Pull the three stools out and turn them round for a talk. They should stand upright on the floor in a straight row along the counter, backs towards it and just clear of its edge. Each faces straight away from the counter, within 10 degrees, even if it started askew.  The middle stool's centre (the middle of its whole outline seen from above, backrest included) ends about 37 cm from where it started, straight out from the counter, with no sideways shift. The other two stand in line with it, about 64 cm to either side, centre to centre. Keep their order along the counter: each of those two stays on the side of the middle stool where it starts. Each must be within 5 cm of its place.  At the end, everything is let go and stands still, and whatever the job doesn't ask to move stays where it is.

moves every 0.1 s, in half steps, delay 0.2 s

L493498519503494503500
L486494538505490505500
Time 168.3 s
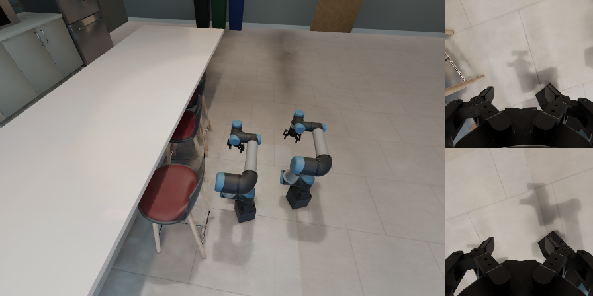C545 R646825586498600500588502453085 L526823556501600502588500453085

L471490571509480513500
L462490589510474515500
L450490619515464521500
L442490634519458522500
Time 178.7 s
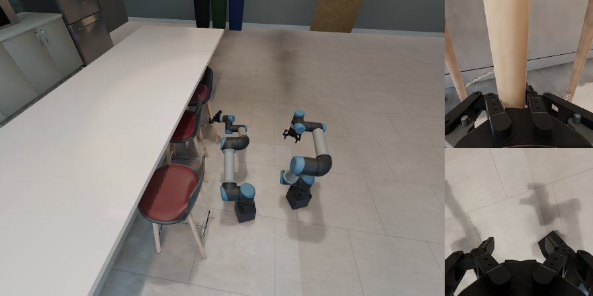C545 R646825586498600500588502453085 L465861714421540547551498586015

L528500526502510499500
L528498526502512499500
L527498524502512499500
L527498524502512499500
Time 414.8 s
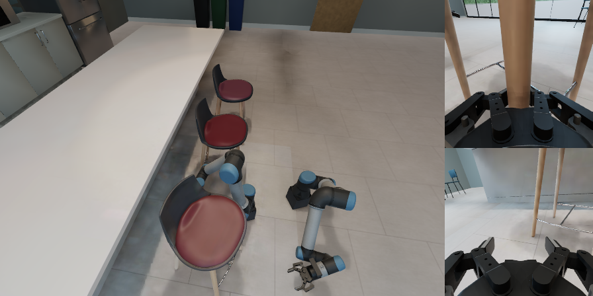C545 R595854329407528476479513597085 L460873425530537412405499468015

L477496502499506502500
L479498503
L479498503499504502500
L481498501499506502500
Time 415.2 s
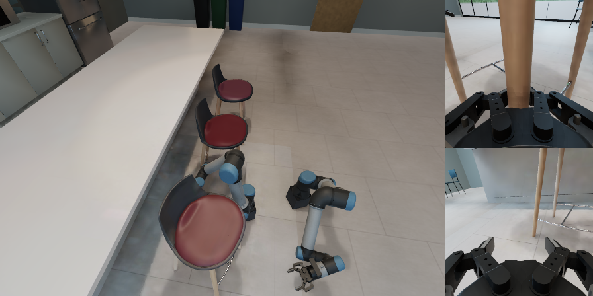C545 R595854329407528476479513597085 L457872425527537411405498470015

L485496500
L487496501
L487496501
L485496502499504502500
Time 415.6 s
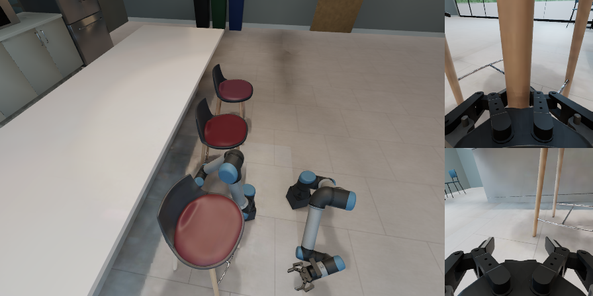C545 R595854329407528476479513597085 L455872425525537411404498472015

L485498500
L485498500
L487498501499504502500
L487498501
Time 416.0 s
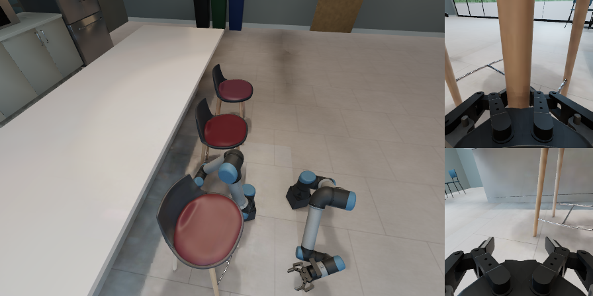C545 R595854329407528476479513597085 L453872425524537410404498473015

L487496501
L487494501
L488494499499504502500
L490496499
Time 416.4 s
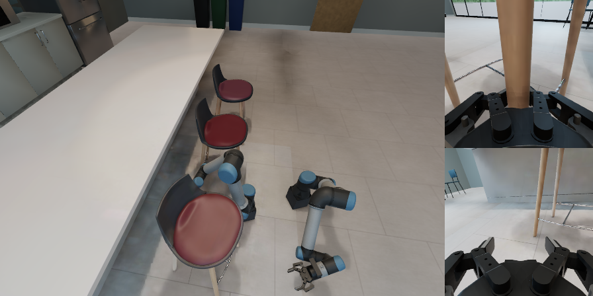C545 R595854329407528476479513597085 L452872425523537410403498475015

L490498499
L489498501
L487496501499504504500
L488494499
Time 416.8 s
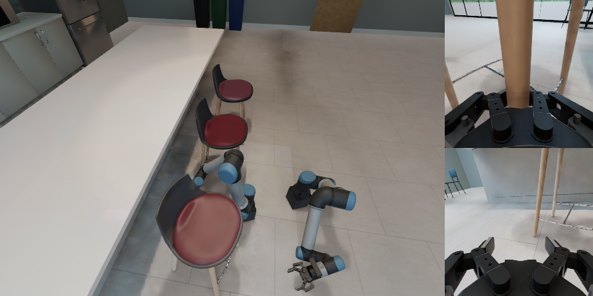C545 R595854329407528476479513597085 L451872425522537410403497476015

L490494499
L492496500
L494498500
L494498500
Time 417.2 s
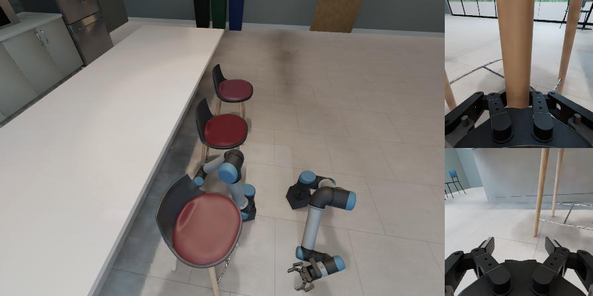C545 R595854329407528476479513597085 L450871425520537409403496477015

L494496500
L500500500
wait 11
L498498499500500500540
L498498501500500500540
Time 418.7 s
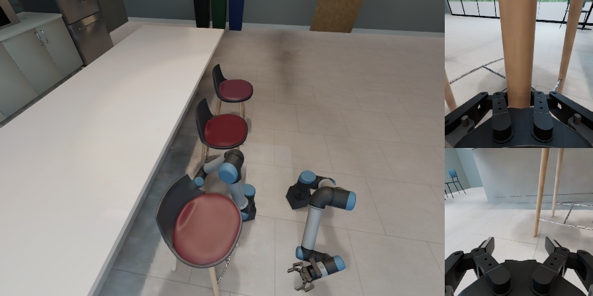C545 R595854329407528476479513597085 L450872425520537409403496477015

L498498501500500500539
L498498499500500500527
L501500498500500500516
L501500498
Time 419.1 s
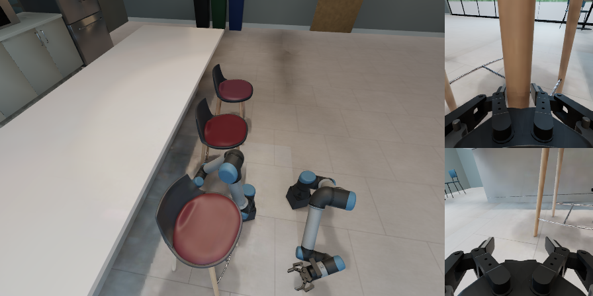C545 R595854329407528476479513597085 L450871425520537409403496477045

hold
hold
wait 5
R480504499 L495492519500500500530
R461506500502502499500 L488486536500500500530
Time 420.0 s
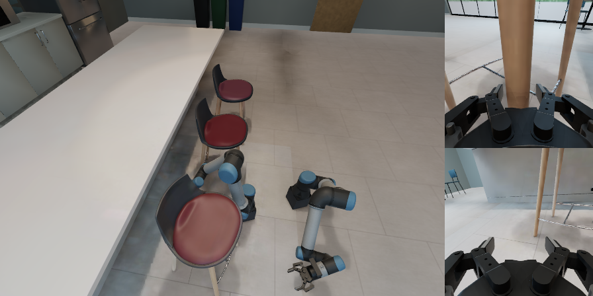C545 R595854329407528476479513597085 L450871425520537409403496477055

R425512501 L483472564501498498528
R404514504502506499500 L482464576503498497517
R372520508501506498500 L487450573506494493506
R354522511501508498500 L495444559508492492500
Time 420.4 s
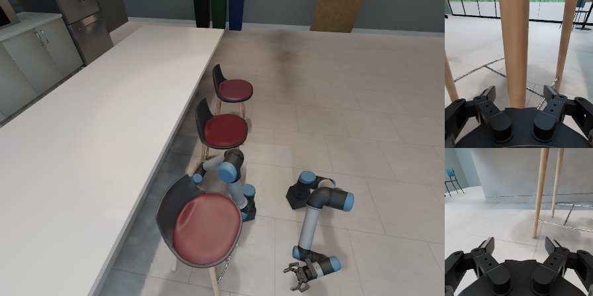C545 R586855329407529478480512597085 L448868432521537409403497476082

R343524515501506498500 L508420531516484486500
R343524515 L519402513524480481500
R344524519501502498500 L529378501533480478500
R344524521499502498500 L534366505537484479500
